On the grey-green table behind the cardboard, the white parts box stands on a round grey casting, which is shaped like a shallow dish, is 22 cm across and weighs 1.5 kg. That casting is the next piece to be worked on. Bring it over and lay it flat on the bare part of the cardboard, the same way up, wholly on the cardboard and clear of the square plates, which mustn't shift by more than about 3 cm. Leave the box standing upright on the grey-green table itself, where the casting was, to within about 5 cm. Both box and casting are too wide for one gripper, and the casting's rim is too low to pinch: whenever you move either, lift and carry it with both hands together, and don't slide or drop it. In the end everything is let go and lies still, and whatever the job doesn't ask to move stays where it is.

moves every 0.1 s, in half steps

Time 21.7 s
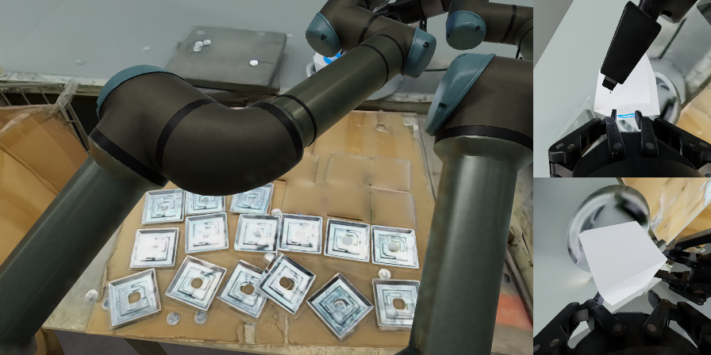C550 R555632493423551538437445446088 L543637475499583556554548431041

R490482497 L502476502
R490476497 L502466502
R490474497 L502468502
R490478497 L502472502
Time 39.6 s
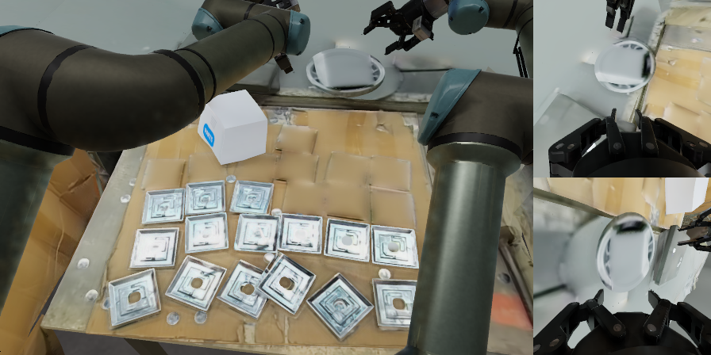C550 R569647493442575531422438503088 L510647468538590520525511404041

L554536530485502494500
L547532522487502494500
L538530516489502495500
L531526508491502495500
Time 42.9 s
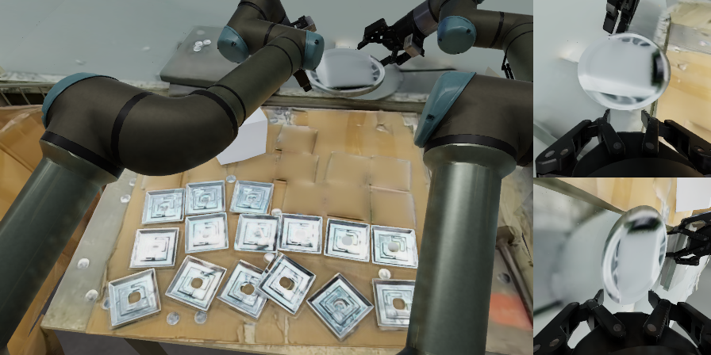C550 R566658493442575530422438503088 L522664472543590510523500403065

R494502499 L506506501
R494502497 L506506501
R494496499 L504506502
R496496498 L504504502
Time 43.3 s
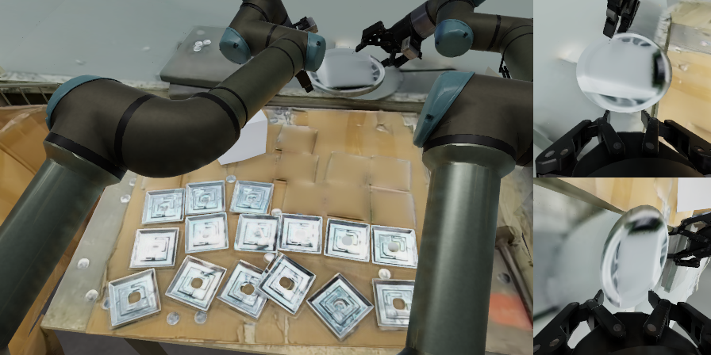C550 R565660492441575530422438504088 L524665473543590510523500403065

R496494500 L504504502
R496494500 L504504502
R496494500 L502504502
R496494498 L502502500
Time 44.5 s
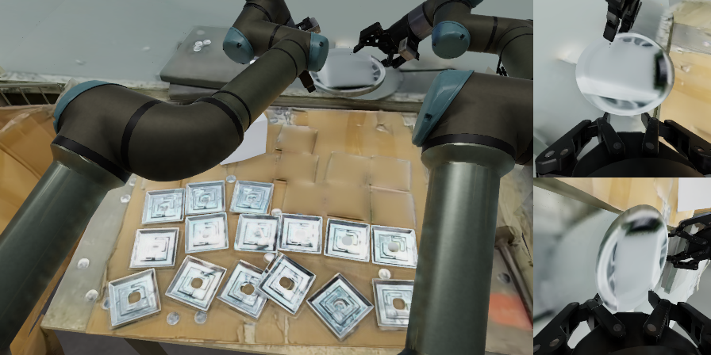C550 R564660492442575531422438504088 L525666473542590510524500403065

R494492499 L506498499
R494490499 L506498499
R494490499 L506498499
R494490499 L506498499
R492490501 L506498499
R492490501 L506498499
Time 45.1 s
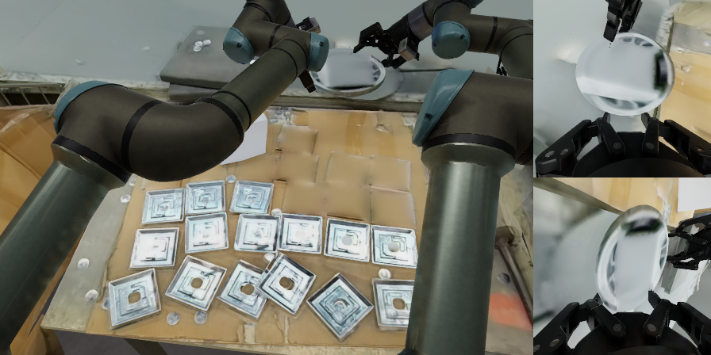C550 R564660492442575531422438504088 L525666473542590510524500403065

R492490501 L506498499
R494494499 L506498499
R494494499 L506498499
R494494499 L506498499
R492492499 L506498499
R492492499 L506498499
R492492499 L506498499
R492492499 L506498499
R492492499 L506498499
R492490499 L506498499
R492490499 L506498499
R492488499 L506496499
R492486499 L506492499
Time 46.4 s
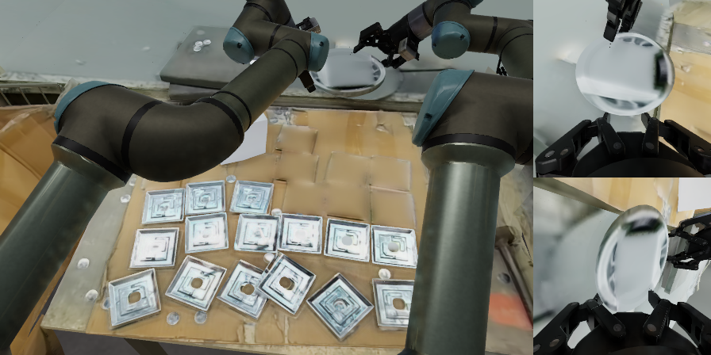C550 R564660492442576530421438504088 L525666473542590510524500403065

R492482499 L506486499
R492478501 L508478499
R492470501 L508470499
R492464501 L508464501
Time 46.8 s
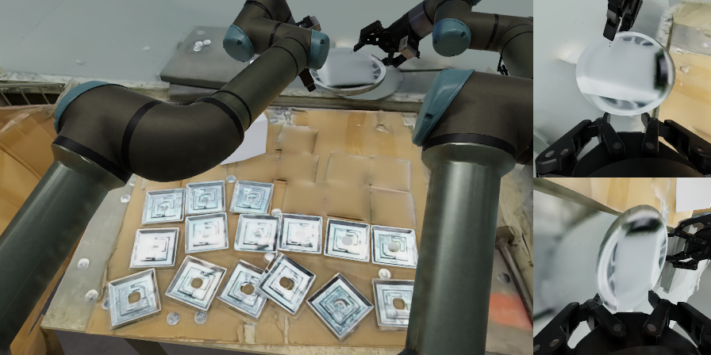C550 R564659492442576530422438504088 L525665473542590509524499403065

R492462501 L508460501
R492462501 L508460501
R492472501 L508470499
R492476501 L508474501
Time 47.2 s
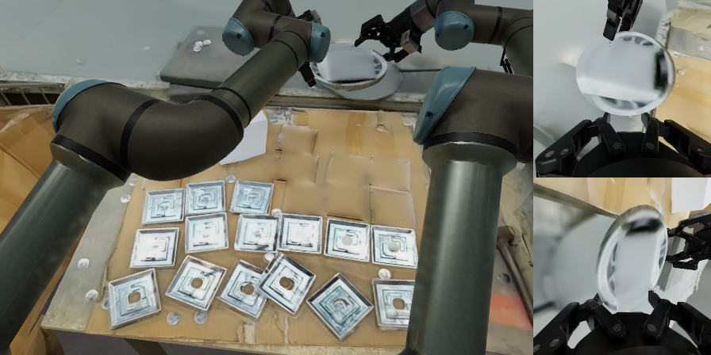C550 R564655492442576530422438504088 L525661473542590509524499403065

R492482501 L508480501
R492486499 L506482501
R492486499 L506488499
R492486499 L506488499
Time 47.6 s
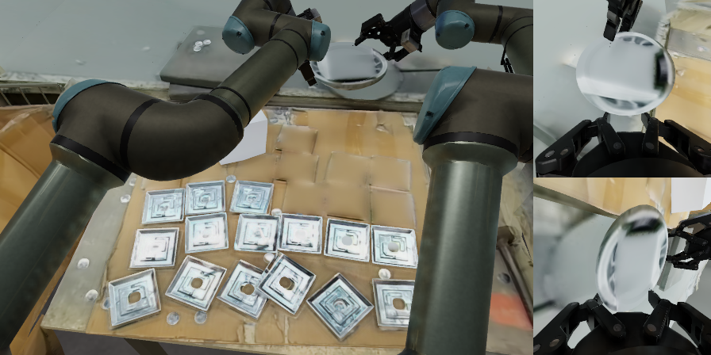C550 R564654492442576530421438504088 L525661473542590510524499403065

R492488501 L508488501
R492486501 L508486501
R492486501 L508486501
R492490499 L506492499
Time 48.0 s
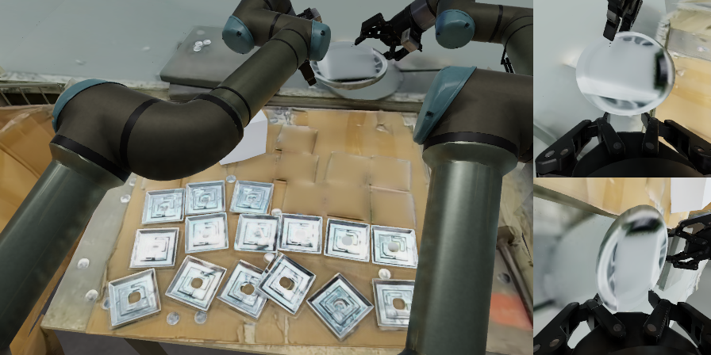C550 R564654492442576530421438504088 L525660473542590510524499403065

R492490499 L508488499
R492490499 L508488499
R492488501 L508488501
R492486501 L508486501
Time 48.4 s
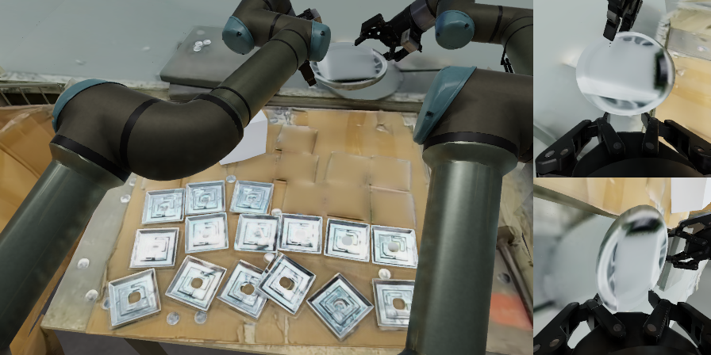C550 R564654492442576530421438504088 L525660473542590510524499403065

R492486501 L508486501
R492490499 L508490499
R492490499 L508490499
R492490499 L508490499
R492490499 L508490499
R492488501 L508490499
R492488501 L508490499
R492488501 L508488499
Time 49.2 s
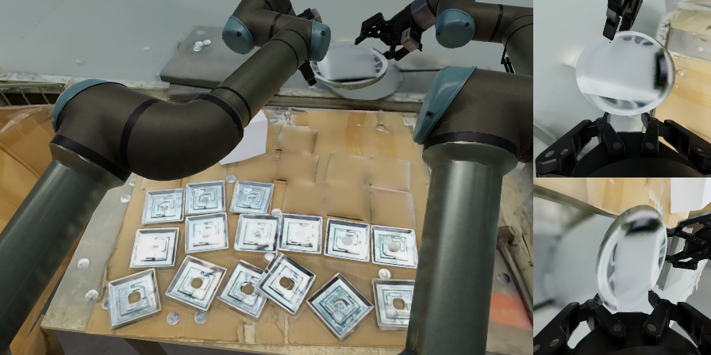C550 R564654492442576530421438504088 L525660473542590510524499403065

R492492499 L506488499
R492492499 L508486501
R492490499 L508484501
R492488501 L508484501
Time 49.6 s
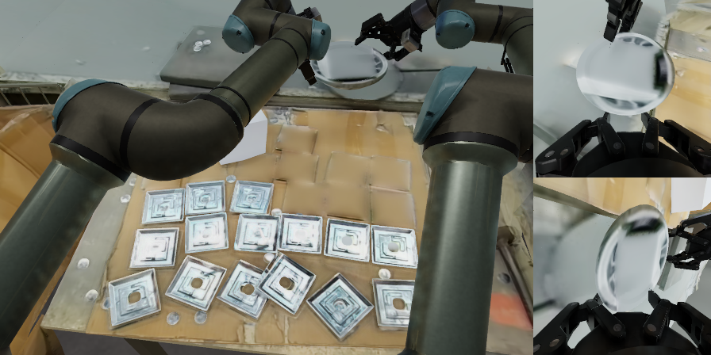C550 R564654492442576530421438504088 L525660473542590510524499403065

R490490499 L506492499
R490488501 L506490501
R492490499 L506488501
R492488501 L508486501
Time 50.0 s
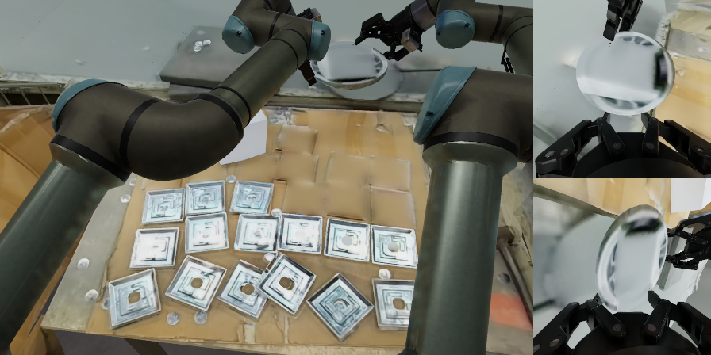C550 R564654492442576530421438504088 L525660473542590510524499403065

R490490499 L506490499
R490488501 L508488499
R492492499 L508490499
R492490501 L508486501
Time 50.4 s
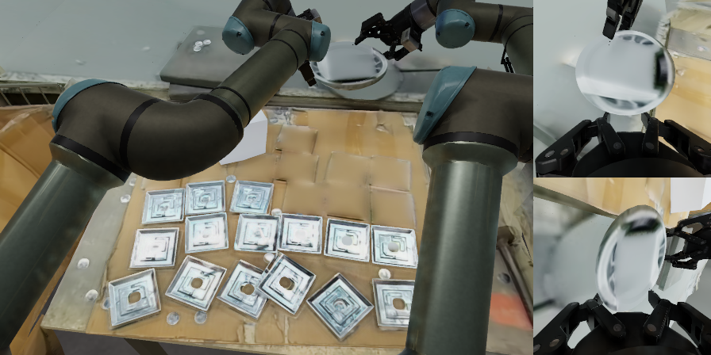C550 R564654492442576530421438504088 L525661473542590509524499403065

R492492499 L508486501
R492490499 L508486501
R492492499 L508486501
R492488501 L508486501
R492488501 L508486501
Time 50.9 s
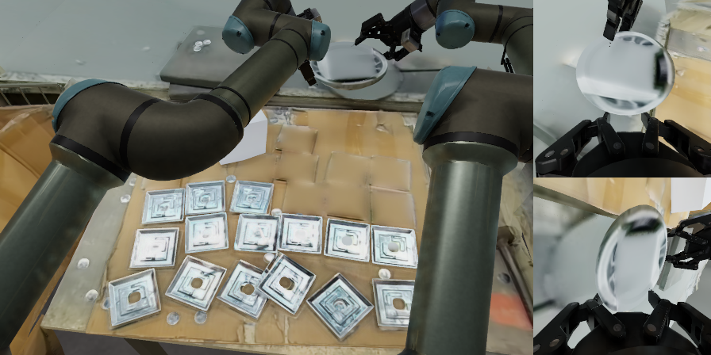C550 R564654492442576530421438504088 L525660473542590510524499403065

R492490499 L508488501
R492494499 L508490499
R492492499 L508490499
R490488501 L508490499
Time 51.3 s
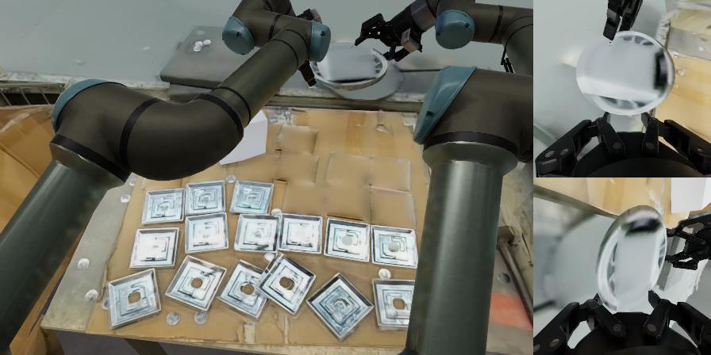C550 R564654492442576530421438504088 L525661473542590509524499403065

R490488501 L508484501
R492488501 L508484501
R492492499 L508484501
R492492499 L508488501
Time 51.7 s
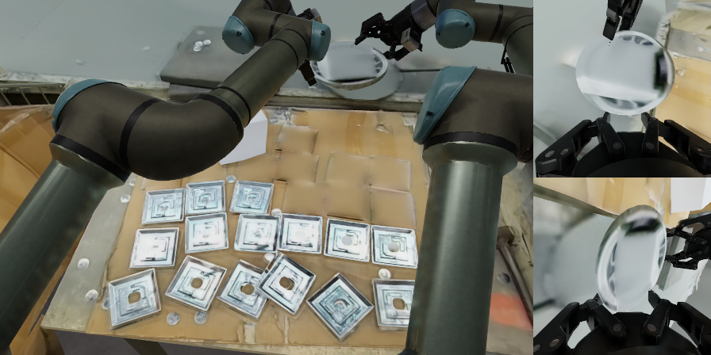C550 R564654492442576531421438504088 L525660473542590510524499403065

R492492499 L508488501
R492490499 L508488501
R490490499 L508490499
R490490499 L508490499
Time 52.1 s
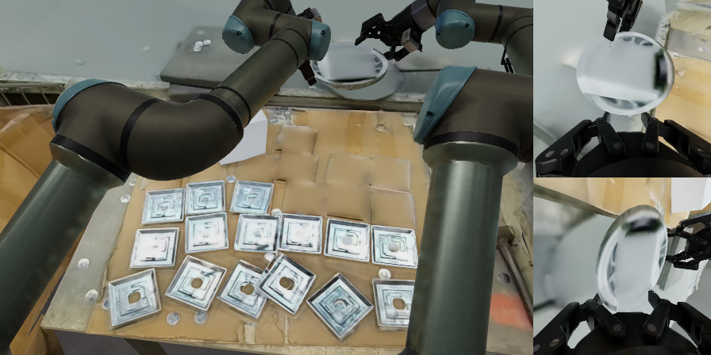C550 R564654492442576530421438504088 L525660473542590510524499403065

R490490499 L508490499
R492488501 L508486501
R492488501 L508486501
R492488501 L508486501
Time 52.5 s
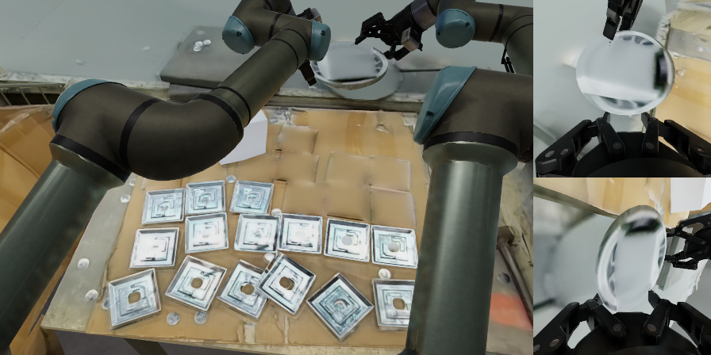C550 R564654492442576531421438504088 L525660473542590510524499403065

R490494499 L508488499
R490494499 L508488499
R491494495 L508488497
R491492493 L507488493
R490490487 L506488487
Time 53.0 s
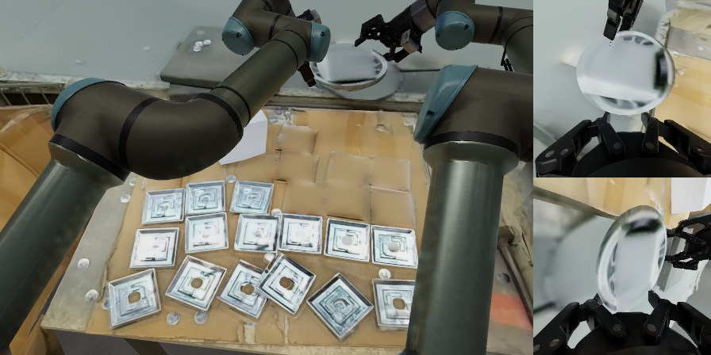C550 R564655491442576530421438504088 L525661473542590509524499403065

R492486485 L508484485
R491488479 L509486477
R493488477500498502500 L511486474502500498500
R491488473 L510486469502498498500
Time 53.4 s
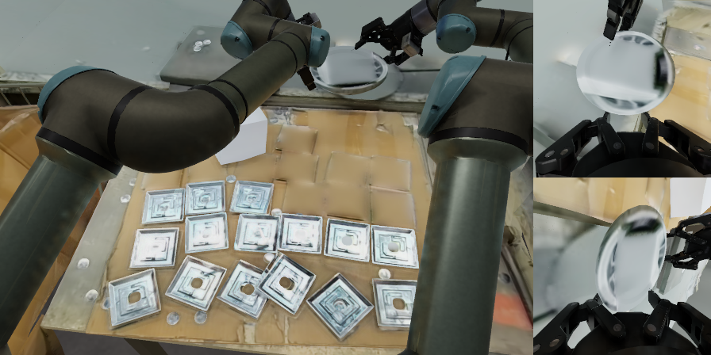C550 R563655487442576530422438504088 L525661468542590509524499403065

R491486473502496502500 L510484469
R490488471 L508486467502498498500
R491488473502494502500 L511484471
R491488473 L510486469504496498500
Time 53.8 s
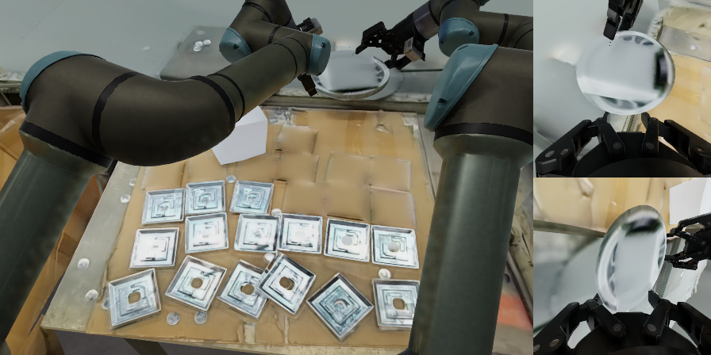C550 R563655482441576529422438502088 L525661463542590510526499403065

R491488473500494502500 L510484469
R489488473 L510486467502496498500
R491490473500494502500 L510484469502496498500
R491488473502494502500 L510486469
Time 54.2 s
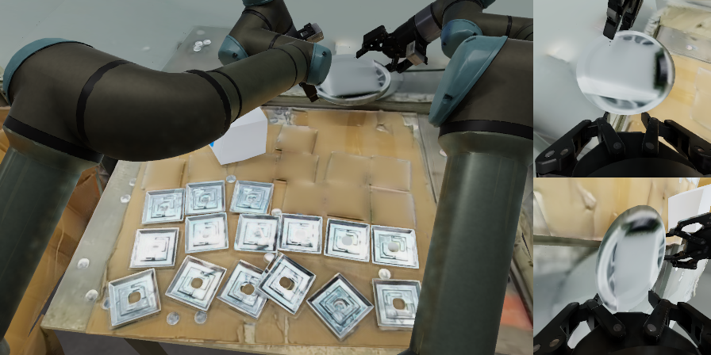C550 R562655477440576527422438500088 L525661457541590511529499404065

R489490473502494502500 L510486469504496498500
R489488475502494502500 L511486471502496498500
R489490475500494502500 L510486469502494498500
R489488475500492502500 L510484469
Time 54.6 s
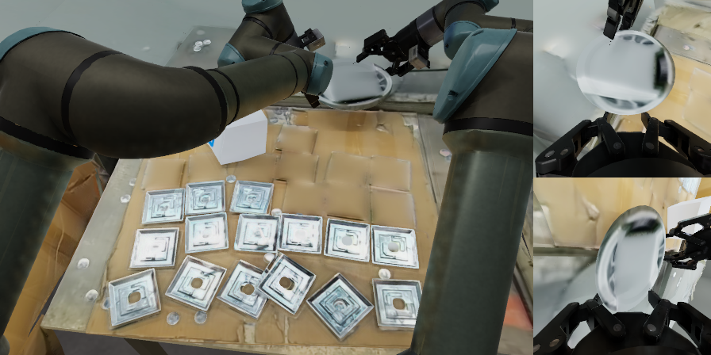C550 R562655473439575525422438497088 L525662451541590513532499405065

R489490473500494502500 L510486469504496498500
R489490473502494502500 L510486469504496498500
R489490473502494502500 L512486468502494498500
R489490475500492502500 L510484469502494498500
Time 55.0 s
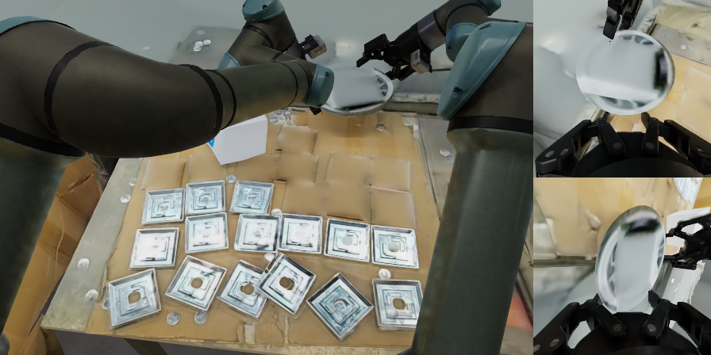C550 R561655468438575523422438494088 L525662445540591514536499407065

R489490475500494502500 L511484471502494498500
R489492475500494502500 L511486471504494498500
R489490475502494500500 L511486471504494498500
R487490475500492502500 L511486471504494498500
